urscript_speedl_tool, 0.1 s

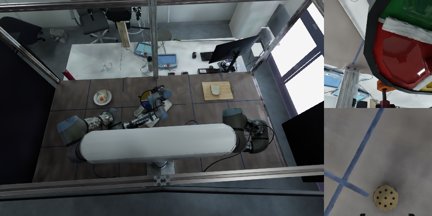R 272 1576 411, 0 100 0, -85 0 -52, 62. L -65 1359 846, -34 70 63, -87 1 -48, 14. Camera 1651, 0 91 42, 100 0 0

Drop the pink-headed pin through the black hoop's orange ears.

speedl(in_tool([0.000, 0.000, 0.000, 0.00, 0.00, 0.00]), a=5) # right
rq_move(74) # right
speedl(in_tool([0.007, 0.002, 0.002, 0.00, 0.00, 0.00]), a=5) # left
rq_move(254) # left
